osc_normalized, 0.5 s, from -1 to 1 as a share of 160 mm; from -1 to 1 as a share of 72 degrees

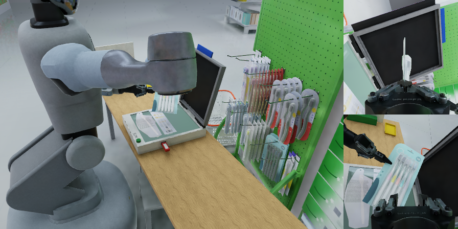R 412 -14 715, 40 57 -72, 91 -17 37, 45. L 405 126 644, 86 -50 -8, -7 -27 96, 2. Camera -36 -909 1229, 38 75 -54, 89 -45 0

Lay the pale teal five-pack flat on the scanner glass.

[0.009, -0.342, -0.002, -0.055, -0.321, 0.288, 0.61, 0.020, -0.099, -0.097, -0.333, 0.281, 0.012, 1.00]
